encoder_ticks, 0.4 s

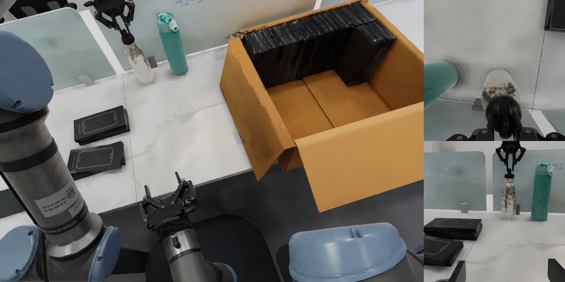R joints 11 -139 -105 40 26 21, 242 227 145, 81 57 -17, 57 -82 1, 87. L joints -78 -121 -63 -86 90 157, 719 488 244, 0 0 -100, -56 83 0, 22. Camera 71 -12 757, 45 18 -88, 20 -97 -10
2175,463,859,2508,2339,2284,87,1157,675,1328,1069,3072,3835,22

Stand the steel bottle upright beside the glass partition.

2175,463,859,2508,2339,2284,88,1150,716,1374,983,3072,3828,63
